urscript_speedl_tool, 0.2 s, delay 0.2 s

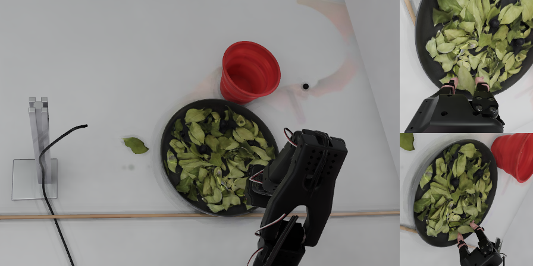R 291 699 248, 12 95 29, 9 -30 95, 27. Camera 753, 25 87 42, 96 -27 0

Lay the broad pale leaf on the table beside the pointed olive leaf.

speedl(in_tool([0.000, -0.002, -0.002, 0.00, -0.02, 0.01]), a=5)
rq_move(200)
